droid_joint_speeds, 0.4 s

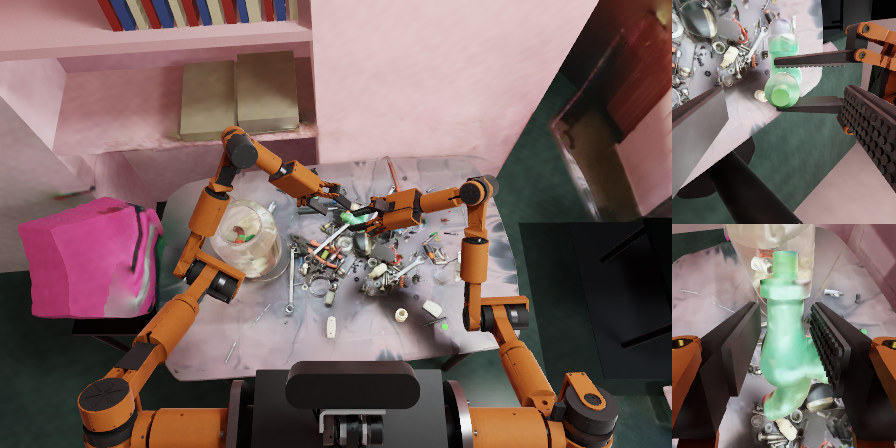R joints 144 -92 -91 -78 50 109 -51, 509 -31 346, 13 73 -67, 98 -18 0, 33. L joints -140 -100 116 -83 -56 105 -46, 521 13 390, -11 -66 -74, -14 -73 67, 71. Camera -29 22 1453, 43 0 -90, 0 -100 0

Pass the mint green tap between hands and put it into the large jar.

[0.00, 0.00, 0.00, 0.00, 0.00, 0.00, 0.00, 1.00, 0.05, -0.02, 0.03, -0.02, 0.03, -0.03, -0.01, 0.31]
